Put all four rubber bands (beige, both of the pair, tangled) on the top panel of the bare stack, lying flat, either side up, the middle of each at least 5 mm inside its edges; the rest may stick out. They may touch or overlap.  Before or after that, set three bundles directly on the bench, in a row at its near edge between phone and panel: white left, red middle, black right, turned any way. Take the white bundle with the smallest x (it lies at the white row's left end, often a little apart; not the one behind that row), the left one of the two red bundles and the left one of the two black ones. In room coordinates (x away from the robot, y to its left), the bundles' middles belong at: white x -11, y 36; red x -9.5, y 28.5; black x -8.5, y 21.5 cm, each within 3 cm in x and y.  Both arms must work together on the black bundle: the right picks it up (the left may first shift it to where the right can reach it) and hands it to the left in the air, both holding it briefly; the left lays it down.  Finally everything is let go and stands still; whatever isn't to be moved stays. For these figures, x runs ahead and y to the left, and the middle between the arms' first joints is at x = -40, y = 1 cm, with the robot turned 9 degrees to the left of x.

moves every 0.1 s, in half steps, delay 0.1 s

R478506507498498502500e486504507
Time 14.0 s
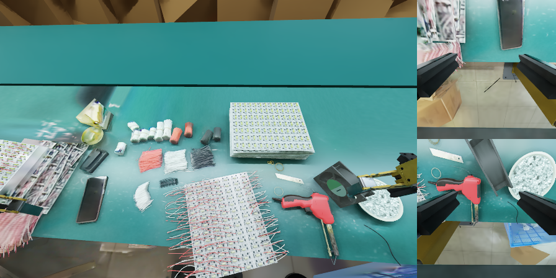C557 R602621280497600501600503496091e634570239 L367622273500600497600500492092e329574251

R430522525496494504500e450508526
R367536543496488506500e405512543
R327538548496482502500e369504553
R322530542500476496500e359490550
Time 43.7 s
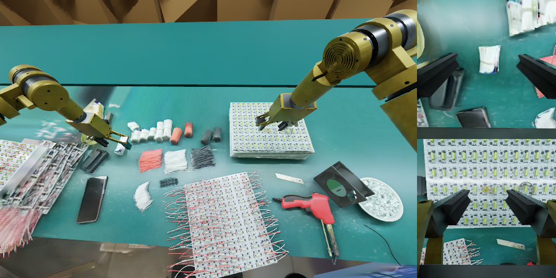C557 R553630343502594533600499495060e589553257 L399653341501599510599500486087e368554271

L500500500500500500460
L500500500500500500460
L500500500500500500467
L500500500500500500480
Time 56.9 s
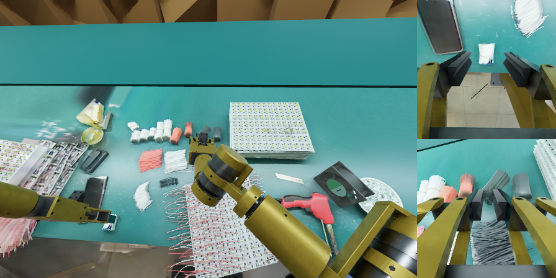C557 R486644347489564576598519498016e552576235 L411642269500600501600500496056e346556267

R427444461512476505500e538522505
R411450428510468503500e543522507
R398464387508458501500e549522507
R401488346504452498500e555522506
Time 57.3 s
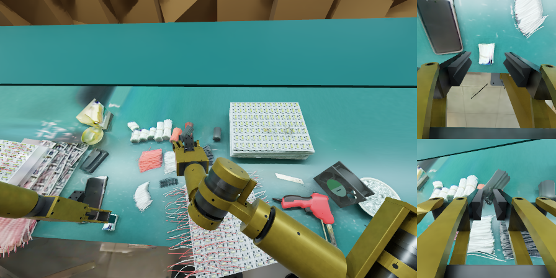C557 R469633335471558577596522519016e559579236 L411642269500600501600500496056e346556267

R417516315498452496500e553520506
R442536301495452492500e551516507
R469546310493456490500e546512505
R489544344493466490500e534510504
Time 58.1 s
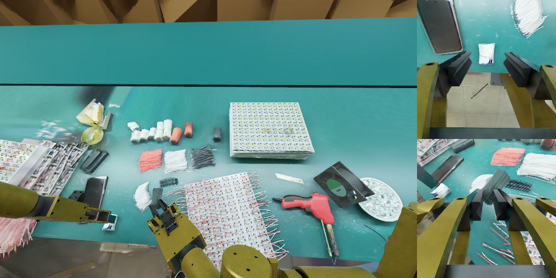C557 R452642279444564552577519560016e574584238 L411642269500600501600500496056e346556267

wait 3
L507498508e504502502
L526496526504496498500e522504506
L551492547508490497500e547508511
L572486561508484497500e571512513
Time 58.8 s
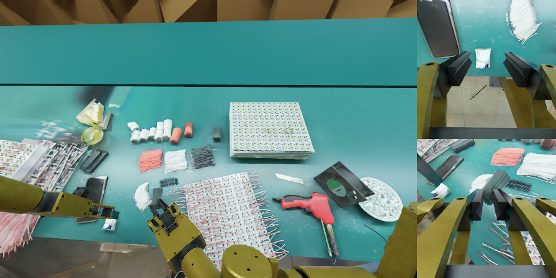C557 R452642279444564552577519561016e574584238 L415641273501600503600499498056e350557268

L591484564506482496500e589516512
L600482559506480496500e601516507
L601484547504478498500e610516500
L596488531500480498500e612514494
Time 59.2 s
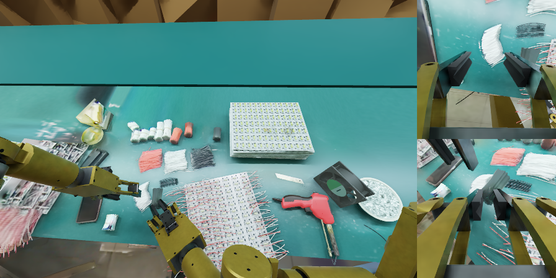C557 R452642279444564552577519561016e574584238 L432638287502600509599497514056e367560269

L587492514498480500500e605512487
L576496499496482502500e597510481
L561500488494486502500e583508480
L545502485494490502500e561506482
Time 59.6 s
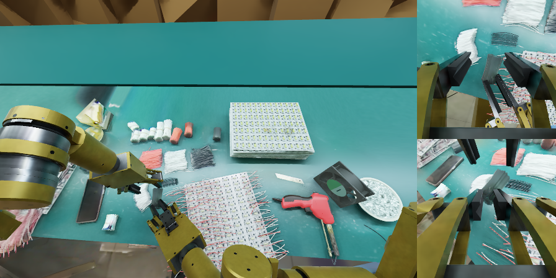C557 R452642279444564552577519561016e574584238 L446636291500600508596498527056e386562267

L527502488496494500500e537502487
L514500493e514502495
L504500498
hold
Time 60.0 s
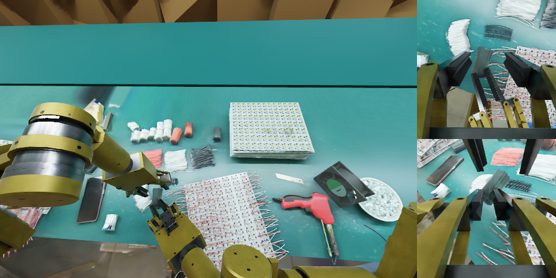C557 R452642279444564552577519561016e574584238 L453636289499600506595499532056e394563265

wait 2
L496518500e496510496
L490550499e487528491
L488558497e485532489
L490532497e492518495
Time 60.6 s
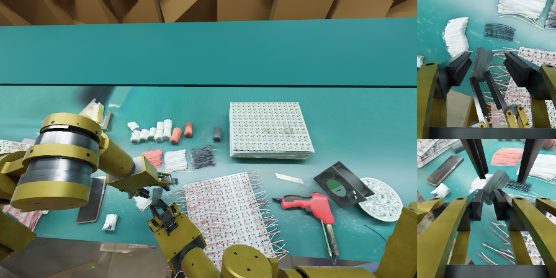C557 R452642279444564552577519561016e574584238 L452642289499600506595499532056e393566264

L496508498
hold
hold
hold
L500500500500498500460
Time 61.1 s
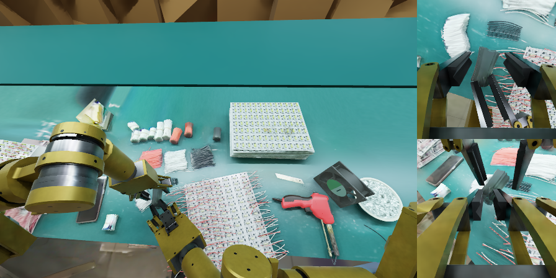C557 R452642279444564552577519561016e574584238 L451645289499600505595500532056e392568263

L500500500500498500460
L500500500500500500465
L500500500500500500480
L500500500500500500481
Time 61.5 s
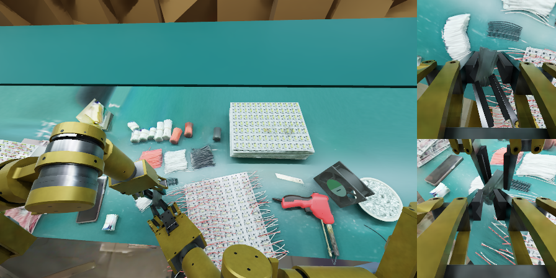C557 R453642279444564552577518561016e574584238 L451645289499600505595500532029e392568263

L500500500500500500481
L500500498500500500482
hold
hold
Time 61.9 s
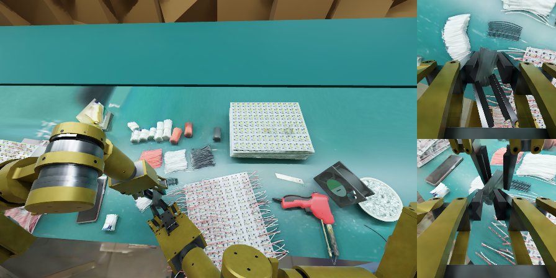C557 R453642279444564552577518561016e574584238 L451645289498600505595500532029e392568263

hold
hold
R500500500500500500530
R500500500500500500530
R500500500500500500522 L500500500500500500483
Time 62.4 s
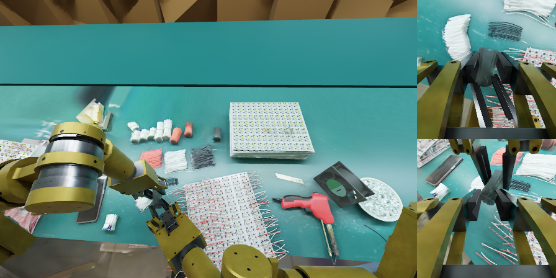C557 R452642279444564552578518560032e574584238 L451645289498600505595500532027e392568263

R500500500500500500505 L500500500500500500484
L500500500500500500485
L500500500500500500485
hold
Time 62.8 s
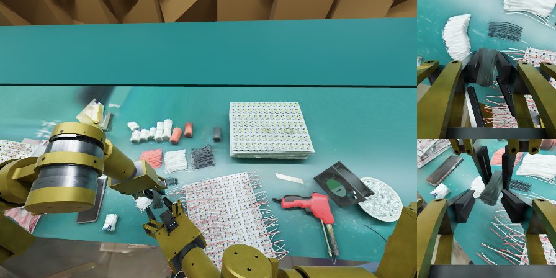C557 R452642279444564552578519560044e574584238 L451645289498600505595500532026e392568263

R506492494
R513484489
R515482487
R515480487
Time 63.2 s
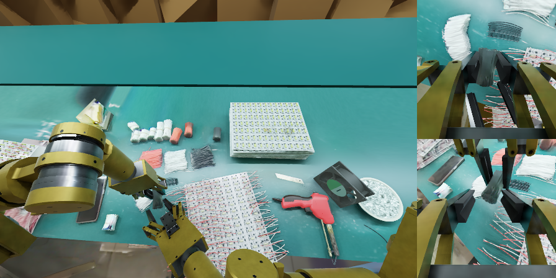C557 R454640277444564552577519560044e575584238 L451645289498600505595500532026e392568263

R515480487
R515480487
R511486491
R504494498
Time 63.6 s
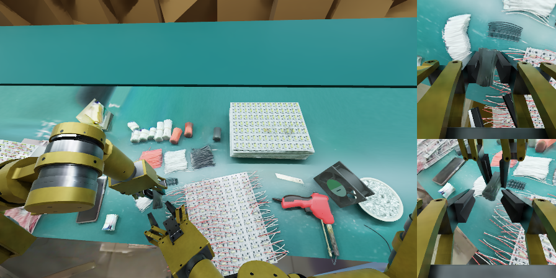C557 R457636274444564552577519560044e577584239 L451645289498600505595500532026e392568263

hold
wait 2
R520500503498504496500e503486512
R569498509495512488500e513452537
R628490525496520478500e524414560
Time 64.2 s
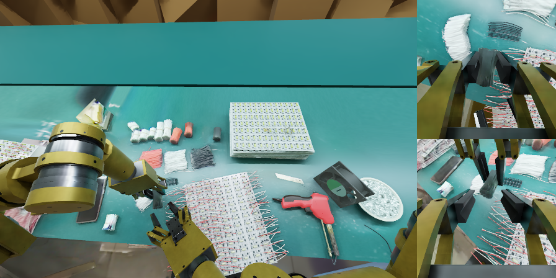C557 R461636274447567552580518558044e578580242 L451645289498600505595500532026e392568263

R676480546502528470500e531390568
R682468554506530470500e530390556
R629468543507520479500e522420535
R552480525505508492500e513464515
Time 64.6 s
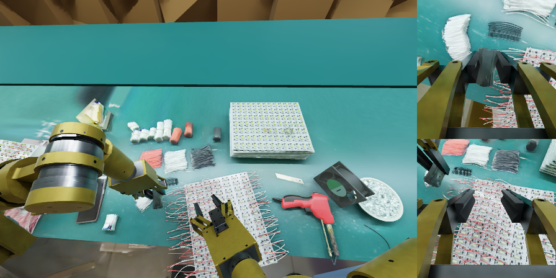C557 R495633281472575560591502541044e582563253 L451645289498600505595500532026e392568263

R511494509
hold
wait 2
L499504490500496502490e504508496
L496514466500488502490e505530482
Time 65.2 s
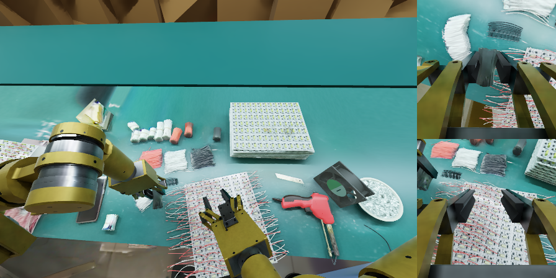C557 R499632283475575561592499539044e584559254 L450645289498600506594500533026e392569263

L494520436498480502490e506558466
L490524416498472500490e507574451
L490522414498468498490e506576445
L489518429498470496490e504564448
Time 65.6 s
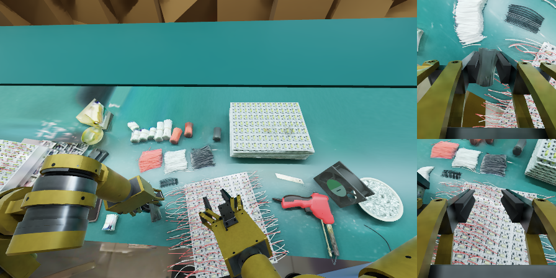C557 R499632283475575561592499539044e584559254 L448648277496600506586501551026e393579256

L495512452498480496490e502542464
L498506478498492498490e501518484
L500502494
hold
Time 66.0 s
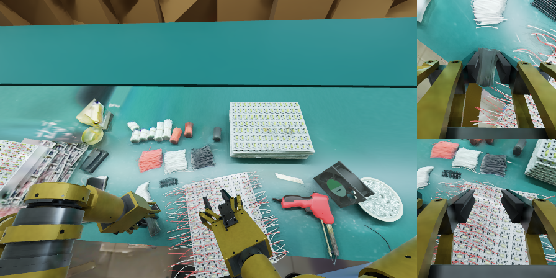C557 R499632283475575561592499539044e584559254 L447650269497600504579500561026e393587250

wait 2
L500506498
L500512500
L500514500
L500510500
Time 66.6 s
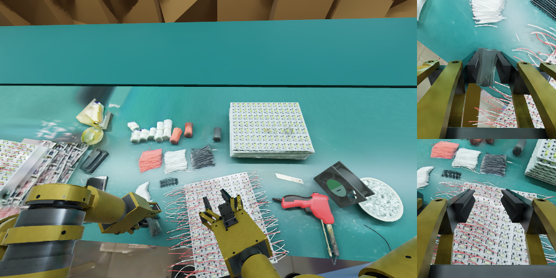C557 R499632283475575562592499539044e584559254 L447651269498600504579499561026e393587250

L500506498500500500523
L498502500500500500523
L498500500500500500519
hold
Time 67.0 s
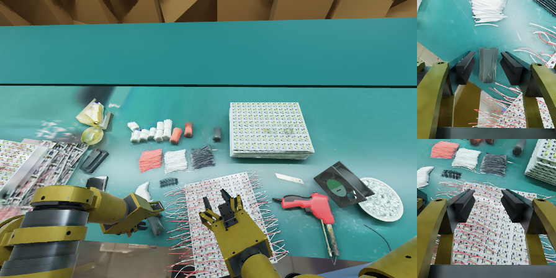C557 R499632283475575562592499539044e584559254 L447652269497600504579499561046e393588249

hold
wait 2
L500488500
L502478498
L504472500
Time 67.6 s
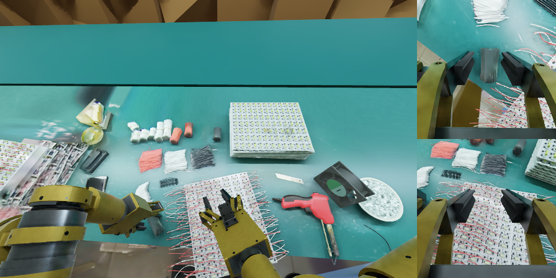C557 R499632283475575562592499539044e584559254 L447651269497600504579500561047e393587250

L504470500e505480516
L502482500e501484514
L500480504
L500474500
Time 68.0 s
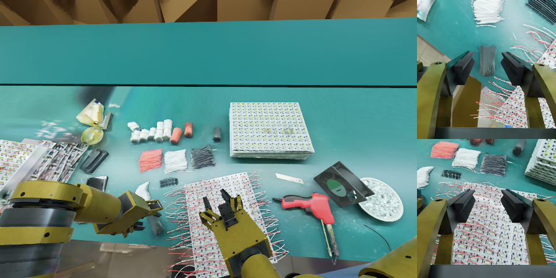C557 R499632283475575562592499539044e584559254 L447646268497600504579500561047e394584252

L502470500
L504478500
L504490502
Le497490508
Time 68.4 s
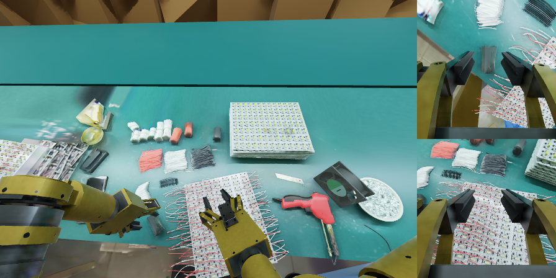C557 R499632283475575562592499539044e584559254 L447642268497600504579500561047e395583253

Le495492508
L496500502
hold
hold
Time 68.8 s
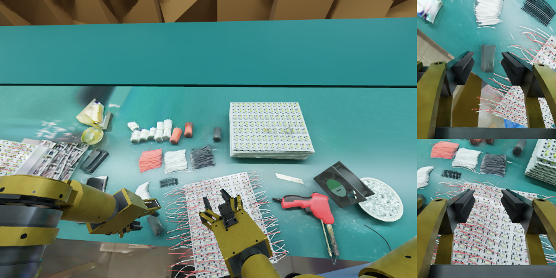C557 R499632283475575562592499539044e584559254 L448641268497600504579499561047e395581254

hold
L503504508502504502500e502496502
L512512531510512505500e508488505
L522522563519520509500e515480509
L527528596527530512500e519472511
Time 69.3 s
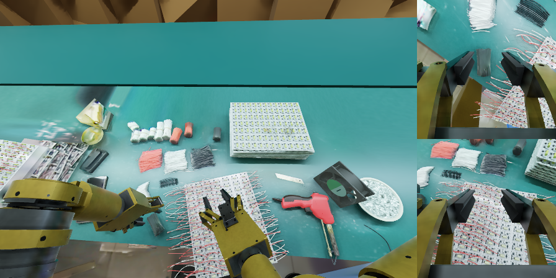C557 R499632283475575562592499539044e584559254 L449643273495599510583498556047e396580255

L527526626535538518500e523466512
L523518653542542523500e525462512
L518500673546546527500e527462512
L510480680546546531500e525464510
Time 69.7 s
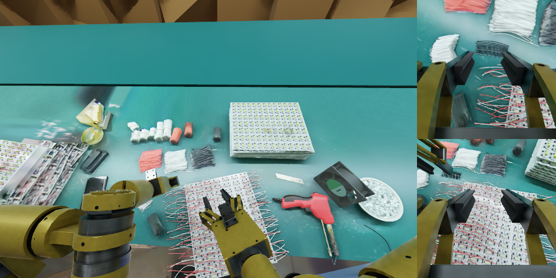C557 R499632283475575562592499539044e584559254 L455648301490592538596500527047e400573257

L506462672545544535500e524466506
L506450650538538533500e522470504
L506452614530528526500e516478503
L503466568519518517500e508486501
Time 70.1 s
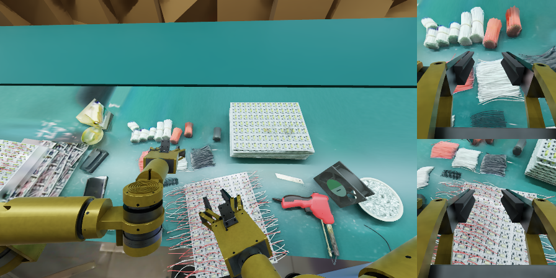C557 R499632283475575562592499539044e584559254 L458641335487573567598519499047e405567258

L500486526507506508500e504494502
L500498504
hold
hold
